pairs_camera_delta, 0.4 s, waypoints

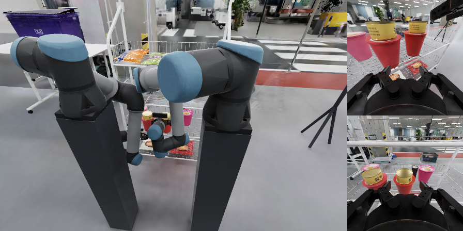R -68 31 1165, 13 -22 97, 99 7 -12, 85. L -204 128 1239, 62 -4 78, 73 39 -56, 85. Camera 323, 0 -82 -57

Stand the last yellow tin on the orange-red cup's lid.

R: position x=-3 y=-5 z=+0 rotation rx=+0.5 ry=-0.3 rz=+0.1 grip=+1 | L: rotation rx=+0.1 ry=+0.0 rz=-0.1 grip=+1
